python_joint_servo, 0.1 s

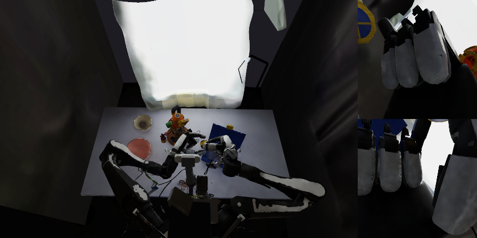R joints -5 -36 11 120 76 -93, 327 -100 245, 54 81 -23, -66 58 49, 25, tips 33 100 74, 35 48 79, 22 77 10, 38 76 -3, 52 74 -17. L joints 50 -82 45 -29 -83 32, 330 -83 229, -7 -90 44, 99 -1 13, 60, tips 30 -111 77, 31 -25 80, 21 -71 12, 36 -70 -1, 51 -70 -13. Camera -127 9 1200, 53 3 -85, 4 -100 -2
right.servo_j([-0.085, -0.631, 0.194, 2.089, 1.333, -1.625])
right.gripper.move(0.025)
right.move_thumb(0.033, 0.100, 0.074)
right.move_index(0.035, 0.048, 0.079)
right.move_middle(0.022, 0.077, 0.010)
right.move_ring(0.038, 0.076, -0.003)
right.move_little(0.052, 0.074, -0.017)
left.servo_j([0.880, -1.425, 0.783, -0.504, -1.444, 0.562])
left.gripper.move(0.060)
left.move_thumb(0.030, -0.111, 0.077)
left.move_index(0.031, -0.025, 0.080)
left.move_middle(0.021, -0.071, 0.012)
left.move_ring(0.036, -0.070, -0.001)
left.move_little(0.051, -0.070, -0.013)

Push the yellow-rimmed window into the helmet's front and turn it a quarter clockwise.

right.gripper.move(0.000)
left.servo_j([0.880, -1.426, 0.782, -0.505, -1.443, 0.564])
left.gripper.move(0.022)
left.move_thumb(0.031, -0.107, 0.076)
left.move_index(0.032, -0.029, 0.079)
